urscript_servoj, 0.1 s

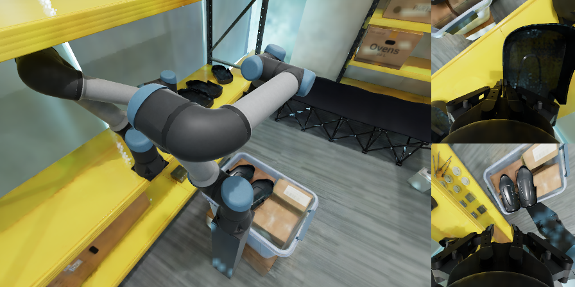R joints -187 -109 113 -83 -80 26, 323 -110 282, -18 20 -96, -57 -82 -7, 40. L joints -199 -115 149 -123 -83 105, 282 327 93, 3 13 -99, -83 56 5, 3. Camera -351 -385 848, 58 38 -72, 54 -84 0
servoj([-3.2635, -1.8982, 1.9741, -1.4434, -1.3919, 0.4565]) # right
rq_move(135) # right
servoj([-3.4775, -2.0077, 2.5986, -2.1427, -1.4426, 1.8297]) # left
rq_move(246) # left

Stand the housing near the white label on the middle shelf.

servoj([-3.2253, -2.0270, 2.6851, -2.1684, -1.4195, 1.6628]) # left
rq_move(254) # left
